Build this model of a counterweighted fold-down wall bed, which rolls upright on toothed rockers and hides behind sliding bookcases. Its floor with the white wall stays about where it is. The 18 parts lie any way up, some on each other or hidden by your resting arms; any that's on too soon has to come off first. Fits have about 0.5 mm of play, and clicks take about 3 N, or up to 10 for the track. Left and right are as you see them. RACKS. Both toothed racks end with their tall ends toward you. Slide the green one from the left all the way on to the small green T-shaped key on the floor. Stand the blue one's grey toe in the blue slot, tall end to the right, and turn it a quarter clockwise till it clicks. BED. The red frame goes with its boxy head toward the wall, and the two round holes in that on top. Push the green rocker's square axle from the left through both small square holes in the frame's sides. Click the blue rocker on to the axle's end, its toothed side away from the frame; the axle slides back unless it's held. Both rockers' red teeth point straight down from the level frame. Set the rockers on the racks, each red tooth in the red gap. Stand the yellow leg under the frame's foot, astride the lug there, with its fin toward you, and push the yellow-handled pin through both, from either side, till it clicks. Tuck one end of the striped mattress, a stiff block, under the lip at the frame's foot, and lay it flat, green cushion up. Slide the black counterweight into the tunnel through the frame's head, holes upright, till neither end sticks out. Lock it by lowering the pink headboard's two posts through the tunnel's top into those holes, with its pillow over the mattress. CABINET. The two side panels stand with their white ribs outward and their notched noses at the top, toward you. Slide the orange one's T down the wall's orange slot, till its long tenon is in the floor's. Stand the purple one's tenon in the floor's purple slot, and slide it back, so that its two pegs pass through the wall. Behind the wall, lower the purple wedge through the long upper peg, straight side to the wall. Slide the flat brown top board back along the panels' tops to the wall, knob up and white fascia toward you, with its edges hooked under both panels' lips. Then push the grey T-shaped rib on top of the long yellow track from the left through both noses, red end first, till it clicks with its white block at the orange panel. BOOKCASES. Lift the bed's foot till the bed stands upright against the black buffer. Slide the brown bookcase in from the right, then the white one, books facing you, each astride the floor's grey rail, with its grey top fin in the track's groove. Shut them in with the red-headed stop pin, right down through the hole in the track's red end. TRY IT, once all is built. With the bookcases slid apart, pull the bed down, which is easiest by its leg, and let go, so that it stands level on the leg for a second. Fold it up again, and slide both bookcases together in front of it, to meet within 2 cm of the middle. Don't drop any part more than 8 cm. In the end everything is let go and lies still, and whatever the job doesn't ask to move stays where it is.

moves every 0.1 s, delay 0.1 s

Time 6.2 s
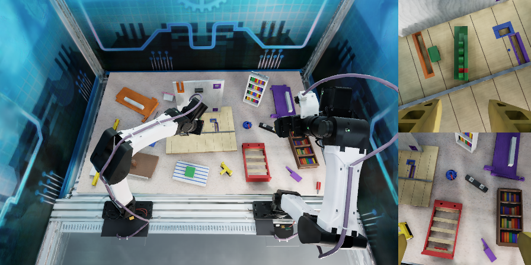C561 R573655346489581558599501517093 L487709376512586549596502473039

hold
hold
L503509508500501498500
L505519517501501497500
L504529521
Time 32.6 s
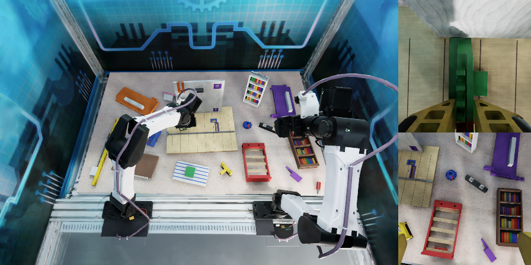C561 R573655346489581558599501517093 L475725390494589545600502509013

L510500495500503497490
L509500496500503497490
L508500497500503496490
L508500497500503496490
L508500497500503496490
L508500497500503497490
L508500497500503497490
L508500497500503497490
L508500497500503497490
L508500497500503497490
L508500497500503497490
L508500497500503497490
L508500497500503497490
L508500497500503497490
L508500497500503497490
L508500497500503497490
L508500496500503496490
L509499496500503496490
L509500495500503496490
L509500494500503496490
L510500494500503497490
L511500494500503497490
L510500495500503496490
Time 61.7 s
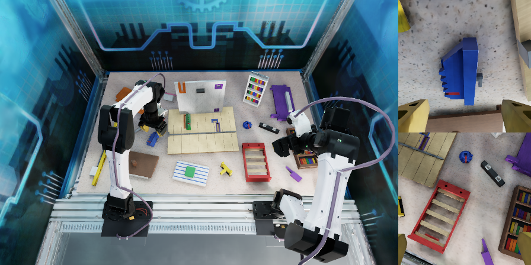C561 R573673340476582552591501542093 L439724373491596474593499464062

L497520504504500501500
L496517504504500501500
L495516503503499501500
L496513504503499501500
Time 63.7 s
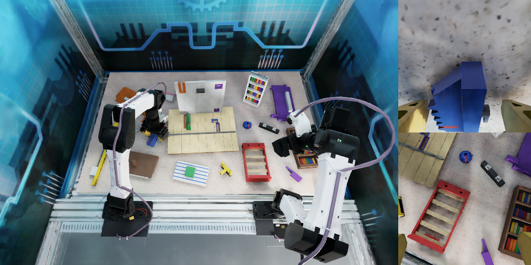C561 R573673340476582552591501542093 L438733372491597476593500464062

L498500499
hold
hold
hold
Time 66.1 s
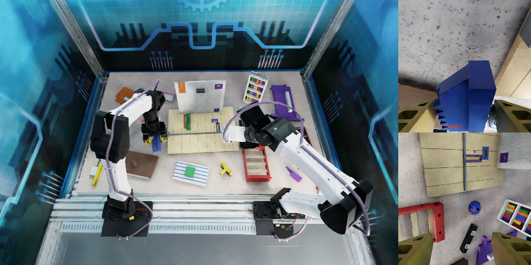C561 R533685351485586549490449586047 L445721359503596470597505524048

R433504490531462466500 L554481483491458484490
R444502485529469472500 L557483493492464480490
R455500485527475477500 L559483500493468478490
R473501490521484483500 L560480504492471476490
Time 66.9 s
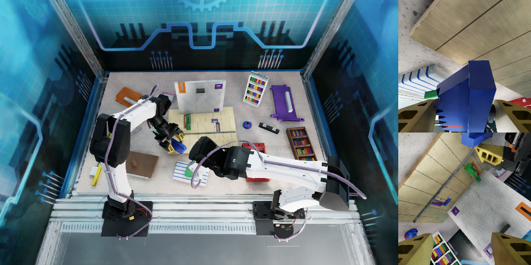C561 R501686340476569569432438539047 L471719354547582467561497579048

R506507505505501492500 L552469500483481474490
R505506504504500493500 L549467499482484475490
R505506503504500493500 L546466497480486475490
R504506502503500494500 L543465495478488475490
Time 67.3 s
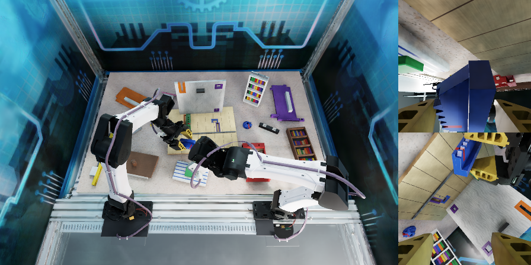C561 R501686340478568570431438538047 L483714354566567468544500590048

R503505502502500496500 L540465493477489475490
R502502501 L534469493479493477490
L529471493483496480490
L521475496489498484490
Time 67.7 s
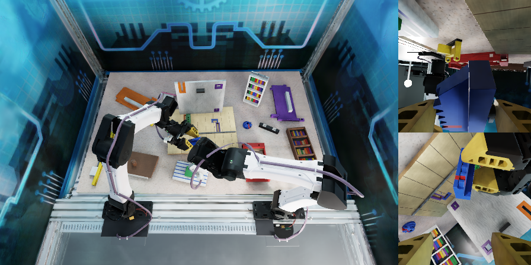C561 R502688341481567572428441536047 L491709353579550465534512593048

L516479496493499487490
L512483496495501489490
L510484496497501490490
L510484496498502490490
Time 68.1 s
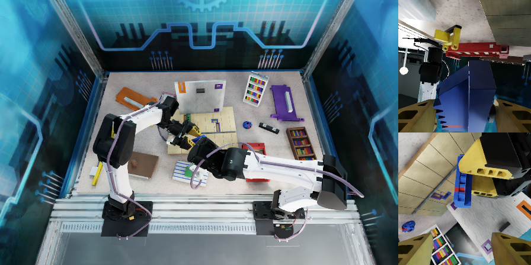C561 R502688341481567572428441536047 L493707353583544465532516594048

L510484496498502491490
L508486496499502492490
L506489498499501494490
L503492500500501495490
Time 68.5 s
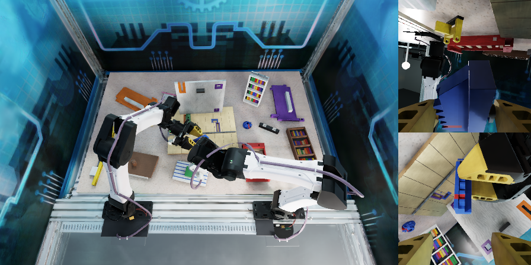C561 R502688341481567572428441536047 L495705352584539463533516593048

L502494500
L501496500
hold
hold
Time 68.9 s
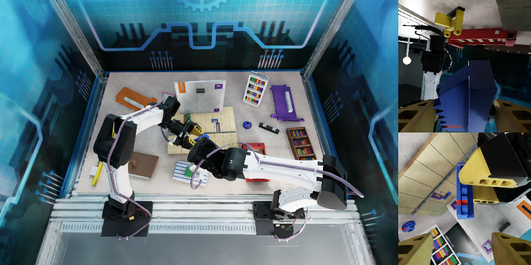C561 R502688341481567572428441536047 L496703351585536462534516593048

hold
R496506507
R492512514498499501500
R492512513
R492515515
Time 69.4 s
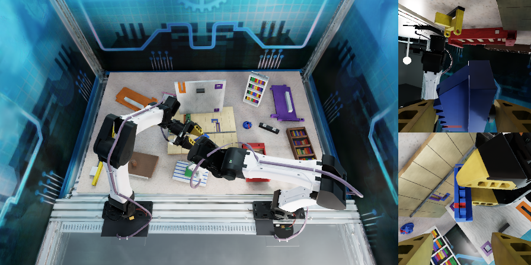C561 R501689343481567572429440536047 L496703351585536462534516593048

R492515514
R493514513
R494513512
R494511510499499500500
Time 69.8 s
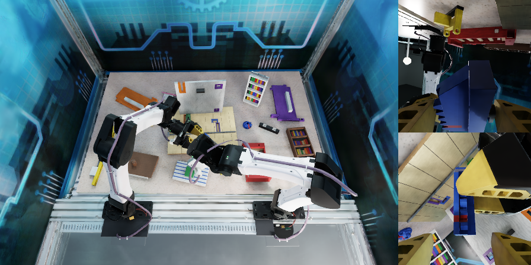C561 R500693347481567572429441537047 L496703352586536462535515593048

R494511510
R495511509
R497511508
R498511508498500499500
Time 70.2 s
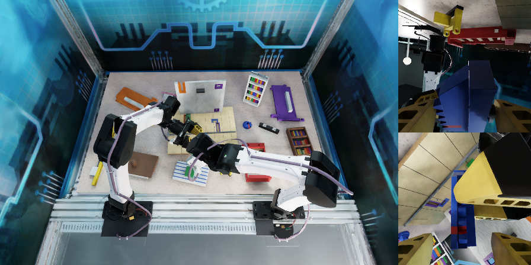C561 R499695349481567572429440537047 L496703352586536462535515593048

R499510507
R498509506
R498506504
R498505502
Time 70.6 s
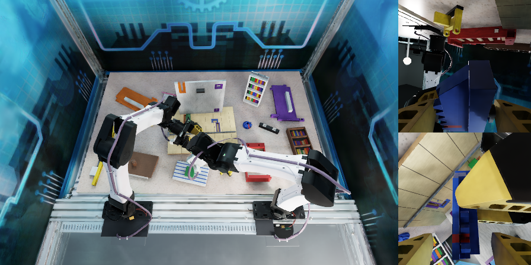C561 R500696351482567572429441538047 L496703352586536462535515593048

R499505502
R499505502
R499506502
R499505502
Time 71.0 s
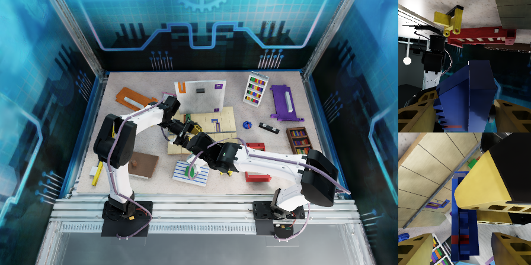C561 R499697351481568571429441538047 L496703352586536462535515593048

R499503501
hold
hold
hold
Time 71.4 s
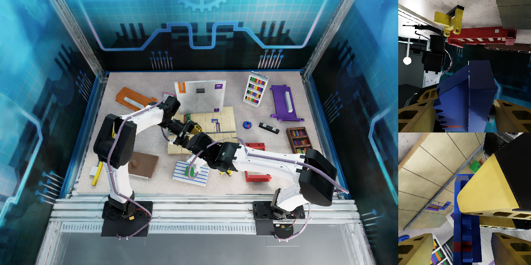C561 R499698351481568570428442538047 L496703352585536462535515593048

R500500500500501500460
R500500500500501500460
R500499500500501500474
R501499500500501500488
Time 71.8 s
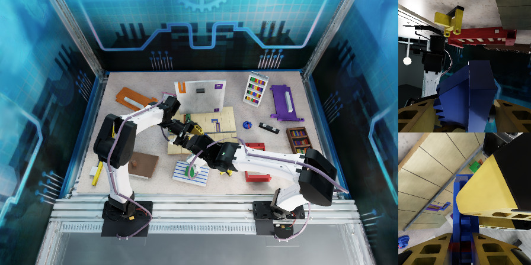C561 R499698351481568570428441538012 L496703352585536462535515593048

R501500500500501500488
R501500500500501500488
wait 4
L500500500500500500514
L500500500500500500510
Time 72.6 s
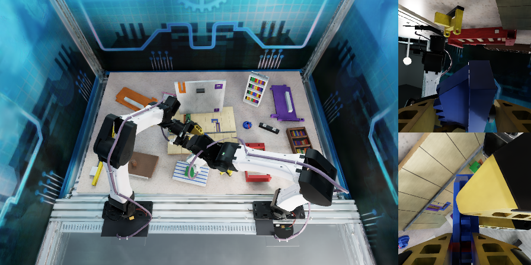C561 R499698351481568570428441538012 L496703352585536462535515593048

L500500500500500500508
R501498500
R501497500
R501497500
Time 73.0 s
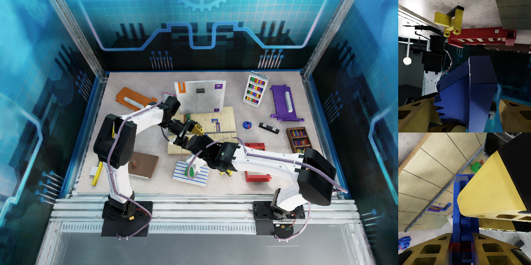C561 R499699351482569570429442539012 L496703352585536462535515593057

R500497500
R500497500
R500497500
R500497501
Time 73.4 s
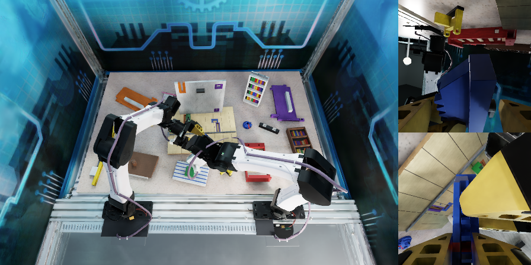C561 R499699351482569570428442539012 L496703352585536462535515593057

R500496501
R499497501
R499497500
R499497500
R499497501
R499497501
R499497500
R499497500
R499498500
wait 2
R503502505493501501490 L493497503
R506505509485503502490 L487495505
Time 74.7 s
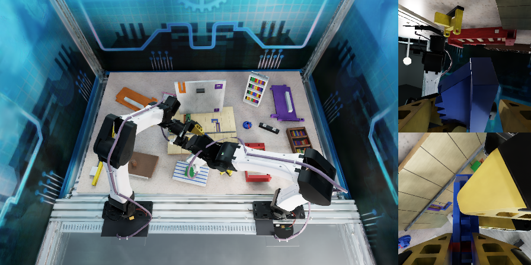C561 R499698351482569570429442539012 L496703351585536462535515593057

R511507514475507504490 L480493508501500500500
R516513516468510504490 L475494508
R525521513464513502490 L468497506496500502500
R536528509462516499490 L465498503492500503500
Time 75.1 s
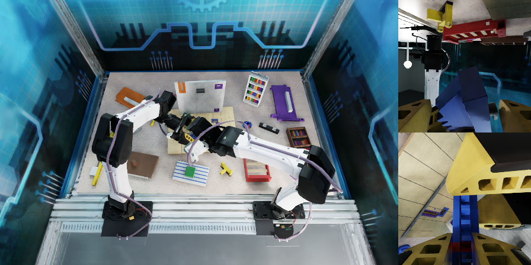C561 R497691357474577558437441551012 L492698357586537466535505594057

R545530504460518498490 L465498506500501500508
R541525498458518502490 L468497513510502497508
R526510490456518512490 L476498525528504492518
R521499488453520519490 L483500532539505488514
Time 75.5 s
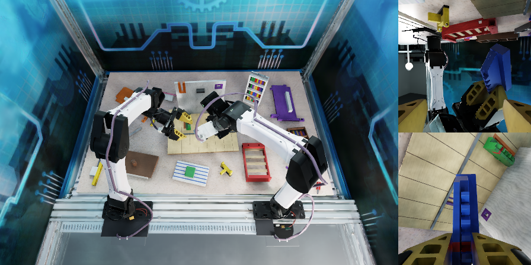C561 R511693366484592537451460578012 L483694361587538469535496594068

R515511500453520527490 L487501534544505488519
R507527511454518534490 L489499537548505488512
R498546517460513536490 L490495537547504489508
R491551521468509538490 L491491536546504490500
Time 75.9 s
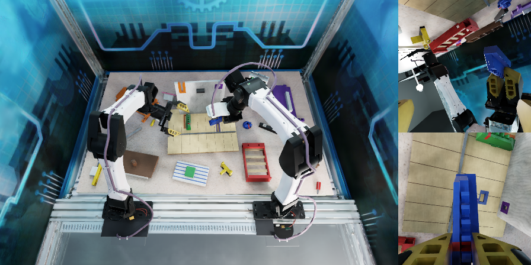C561 R520694375466593511479481596012 L479693370590538479537459583090

R487542522479506538490 L491487533544503491500
R488535524486505537490 L491483531544503492500
R486538529491504532490 L490482529543503492500
R483543534493502528490 L490485526541503493500
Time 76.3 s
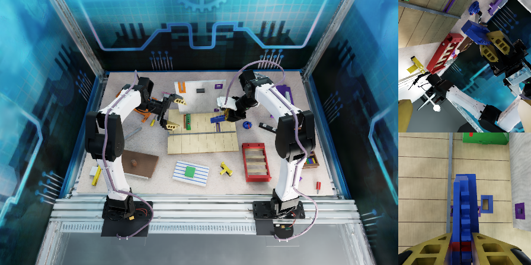C561 R523707385442582500494496600012 L476692378592538490536430561091

R480542525493500520490 L491492523538504494500
R478534516495498514490 L492498520536504494500
R481515508497498511490 L493504518535504494500
R484503503498498510490 L492507518534504494500
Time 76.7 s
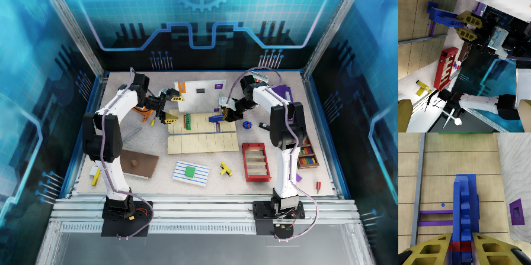C561 R521720394434575498497499600012 L474692384593537499535413536091

R487501499496499510490 L492508517535504494500
R488504495495499509490 L492508517537505494500
R488506493494499509490 L492511515538505495500
R489506493494499509490 L493511514538505495500
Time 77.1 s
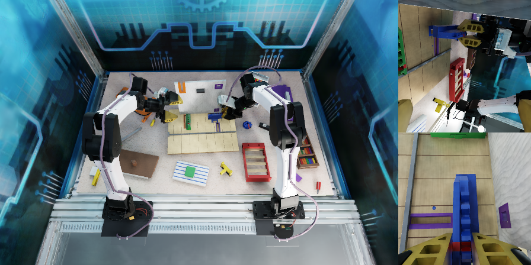C561 R521719396433574500496496600012 L473697388594535505534407511091

R490506493494499508490 L492512513538505495500
R492506493494499506490 L492511512539505495500
R494503494496499504490 L491510511539505496500
R496500495498499503490 L491511509538505497500
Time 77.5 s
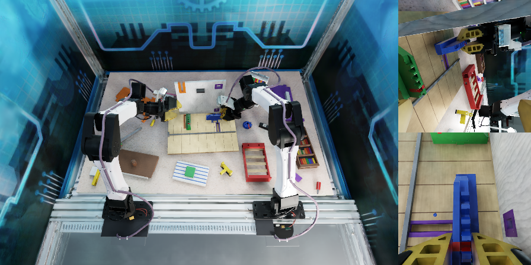C561 R519721395429570497496500600012 L471701390594531511533407482091

R498499496 L492510508537505497500
R499500497 L492511506536505497500
R500501497 L492511504535505498500
R501501498 L491513502534505498500
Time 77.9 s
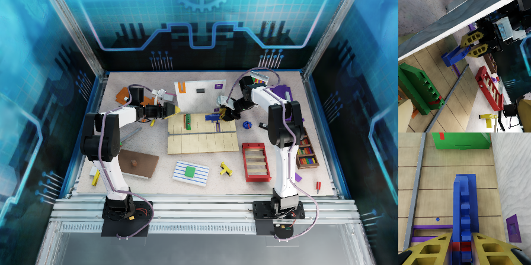C561 R518721394427568496496501600012 L470704391595527516531417454091

L490514501534505499500
L490515499534504499500
L490514497536504500500
L491513495537504500500
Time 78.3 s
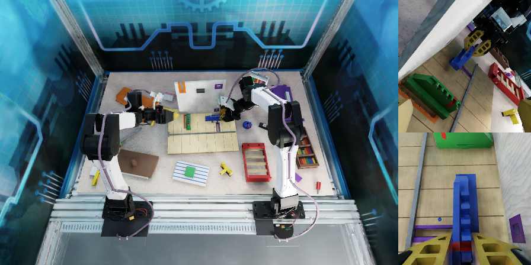C561 R518721394427568496496502600012 L468707390595523520530432433091

L490511494539505501500
L490510492541505501500
L490509489543504502500
L490509485545503503500
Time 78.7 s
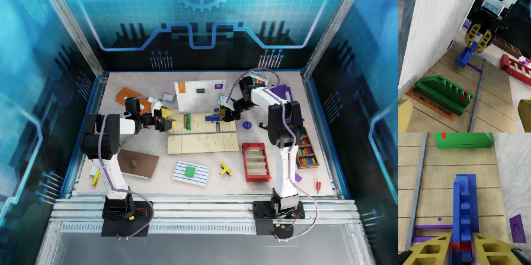C561 R518721394427568496496502600013 L466710388596518523529457414091

L504508490542502503500
L518506496539502504500
L525503502528502502500
L528502503519501501500
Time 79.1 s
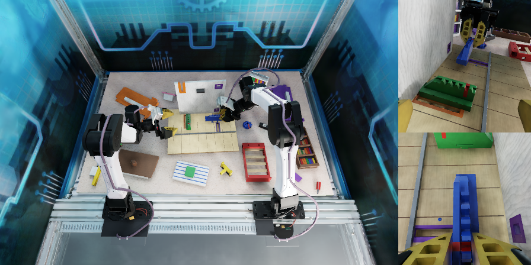C561 R518721394427568496496502600013 L468713385596513525527487404091

L516502504512498500500
L505503506508496500500
L498502507506496500500
L497503506504496500500
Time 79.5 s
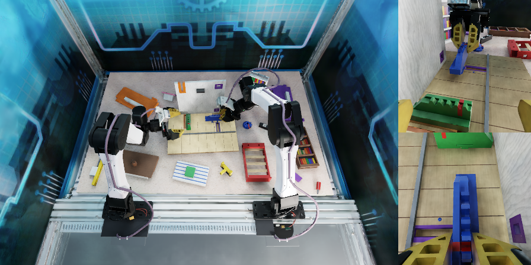C561 R518721394427568496496502600013 L474713384597511523524497403091

L497504505503497500500
L497504505503497500500
L498503504503497500500
L498501503503498499500
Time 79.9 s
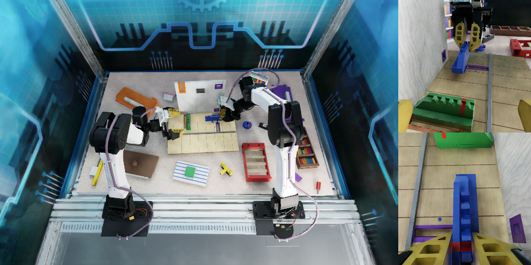C561 R518721394427568496496502600013 L474714385596511525525498403091

L498499502503499499500
hold
hold
L500500498
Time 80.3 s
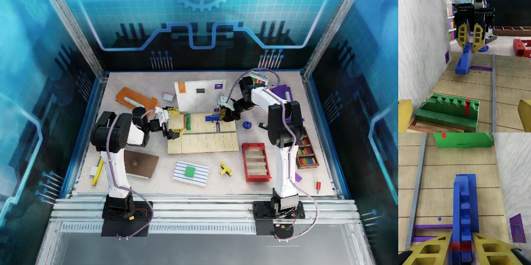C561 R518721394427569496496502600013 L474713386596510526526501403091

L500501498
L500502498
L500501498
hold
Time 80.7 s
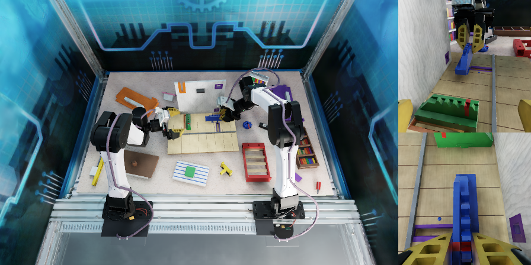C561 R518721394428569496495501600013 L474713386596510526526501403091

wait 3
R501503501499501500490
R503508502
R503508501
R501508501
R501508501
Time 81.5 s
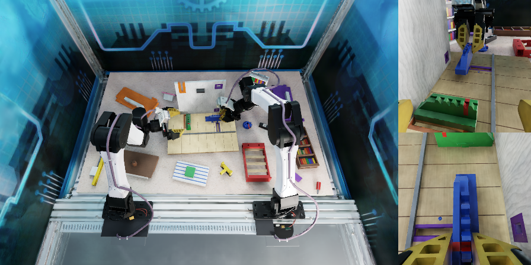C561 R518722394428569495495502600013 L474713385596510526526501403091

R501508502
R500508501
R500509501
R499509501
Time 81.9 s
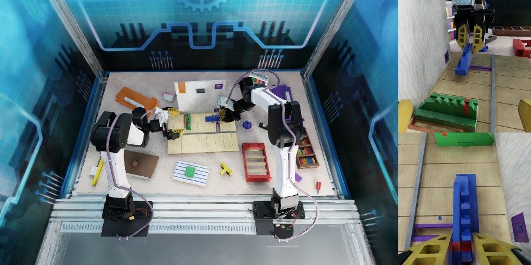C561 R518722394428569496495502600013 L474713385596510526526501403091

R497509501
R499509502
R502509503
R503509503
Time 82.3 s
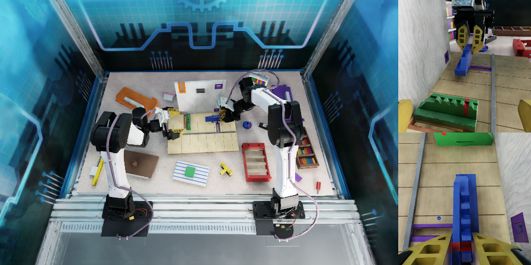C561 R518722394427569496495501600013 L474713385596510526526501403091

R502509501
R500510500
R498511499
R498511499
R499510501
R500508502
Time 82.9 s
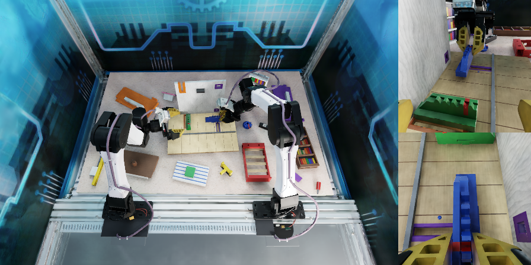C561 R518723393427569496495501600013 L474714385596510526526501403091

R500508502
R500508502
R500508502
R500508501
R500508501
R500508500
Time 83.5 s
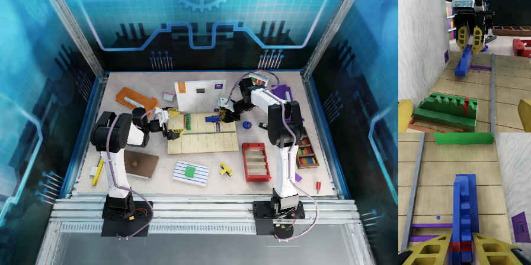C561 R518723394427569496495500600013 L474714385596510526526500403091

R500507500
R500504500
hold
hold
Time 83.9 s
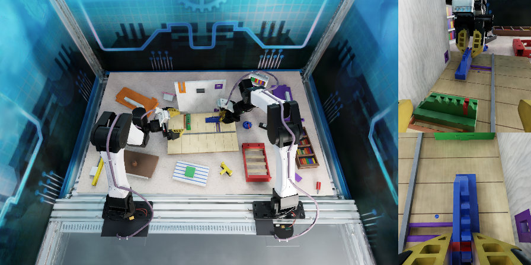C561 R518725394427569496495501600013 L474714385596510526526500403091

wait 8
R499501501
R499503500499500500490
R500503500
R500503500
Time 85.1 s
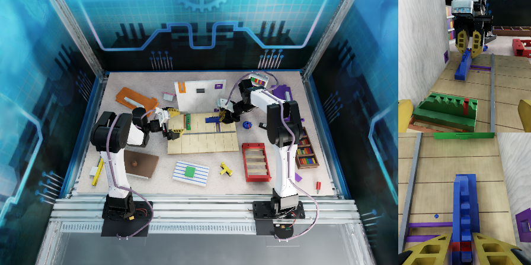C561 R518725394428569496496502600013 L474714385596510526526500403091

hold
hold
hold
R500500501500500500514
hold
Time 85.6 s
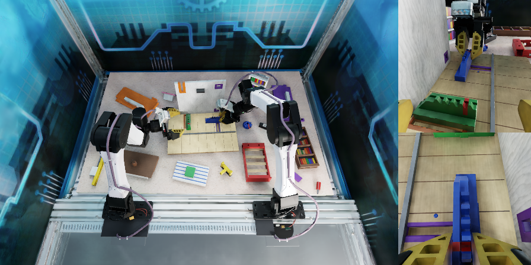C561 R518726394428569495496502600013 L474714385596510526526500403091

hold
R500500500500500500490
R500501499499500500490
R500501499499500500494
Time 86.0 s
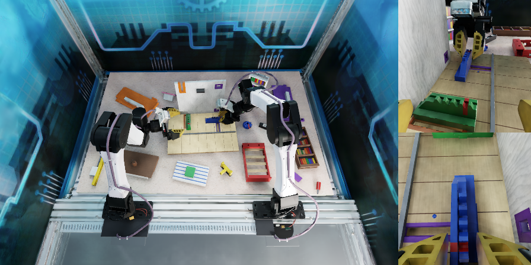C561 R518726394427569496496502600018 L474714385596510526526500403091

hold
hold
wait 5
R500497500500502500500
R499494501500505500500
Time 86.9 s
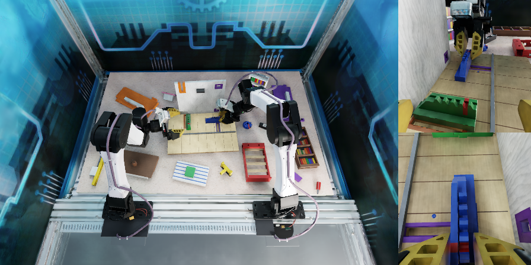C561 R518726394428569496496502600016 L474714385596510526526500403091

R499495500500509500500
R500495499501512500500
R500494498503514499500
R500494499503515499500
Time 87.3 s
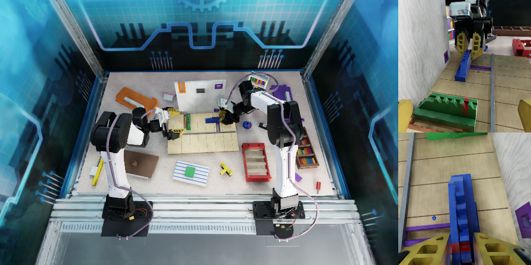C561 R518726394427568499504506600016 L474714385596510526526500403091

R499494501504515498500
R499494502504515498500
R499494501504515498500
R499494501504516498500
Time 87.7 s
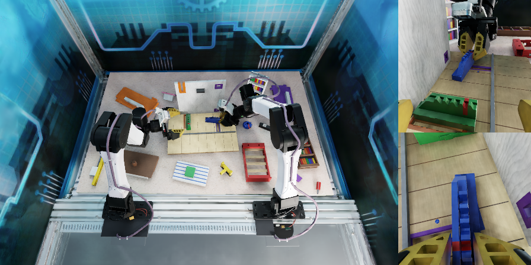C561 R518726393427568508518507598016 L474714385596510526526500403091

R499494500504514498500
R499495499505513498500
R500495500505509498500
R500494500505506498500
